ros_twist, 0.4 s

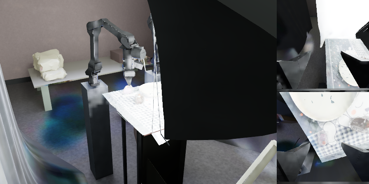R 261 -122 85, 1 1 -100, 92 -39 0, 86. L 355 250 295, 79 -1 -61, -1 -100 2, 86. Camera 1393 -681 570, -80 44 -40, 48 88 0

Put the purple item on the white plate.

right_twist: {linear: {x: -0.010, y: 0.002, z: -0.006}, angular: {x: -0.01, y: 0.04, z: 0.06}}
right_gripper: {position: 0.086}
left_twist: {linear: {x: 0.000, y: 0.000, z: 0.000}, angular: {x: 0.00, y: 0.00, z: 0.00}}
left_gripper: {position: 0.086}
